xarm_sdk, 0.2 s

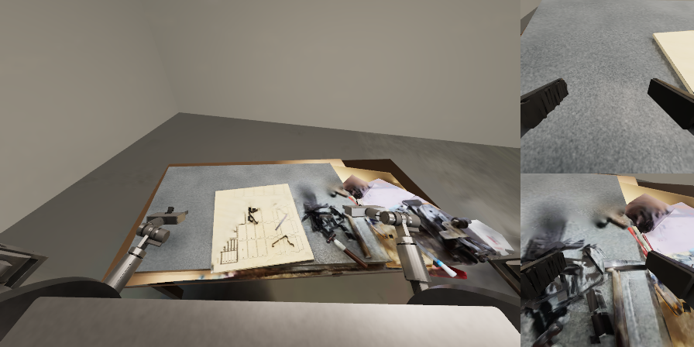R 652 -543 156, 70 -6 -71, -2 -100 7, 96. L 632 526 101, 74 -1 -67, 1 -100 3, 96. Base. Camera 60 1 977, 73 2 -68, 2 -100 0
right.set_servo_cartesian([651.8, -543.2, 156.5, 174.3, -44.1, 3.0])
right.set_gripper_position(850)
left.set_servo_cartesian([632.2, 525.6, 100.6, 177.7, -48.0, 2.0])
left.set_gripper_position(849)
base.move(0.0, 0.0, 0.0)

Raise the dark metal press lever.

right.set_servo_cartesian([613.5, -581.5, 159.7, 169.1, -42.2, 4.8])
left.set_servo_cartesian([632.2, 525.6, 100.7, 177.7, -48.0, 2.0])
